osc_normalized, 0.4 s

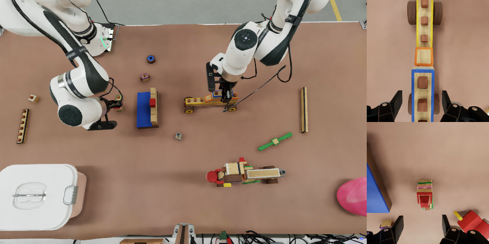R 420 -335 109, -54 -3 -84, 7 -100 -1, 63. L 390 195 130, -1 -4 -100, -100 -5 1, 64. Camera 830 28 933, -35 -2 -94, 0 100 -2

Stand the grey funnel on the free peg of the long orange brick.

[0.000, 0.000, 0.000, 0.000, 0.000, 0.000, -0.43, 0.002, -0.001, -0.002, 0.003, 0.006, 0.004, -0.43]
